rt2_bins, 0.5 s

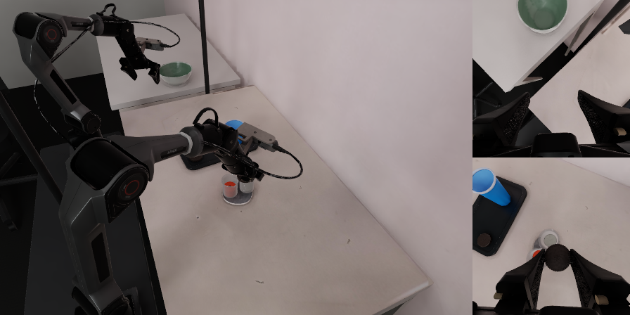R 386 -91 111, 42 21 -88, 47 -88 1, 44. L 230 480 144, 21 24 -95, 76 -65 0, 94. Camera 142 -600 702, 29 67 -69, 92 -39 0

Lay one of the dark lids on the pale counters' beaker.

0 122 132 121 128 129 131 171 128 128 128 128 128 128 0
